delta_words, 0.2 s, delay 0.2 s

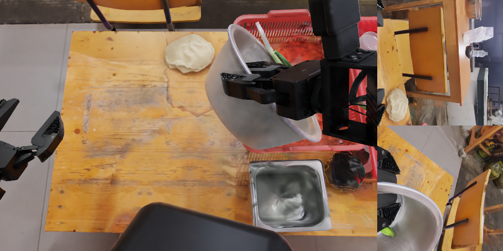R 68 485 236, -58 66 48, 79 31 52, 14. L -315 589 232, 30 28 91, 95 -2 -30, 82. Camera 852, -2 96 29, 100 2 0

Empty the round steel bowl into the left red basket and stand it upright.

R right 46 up 20 away 27 tipnear 9 tipleft 16 close 14
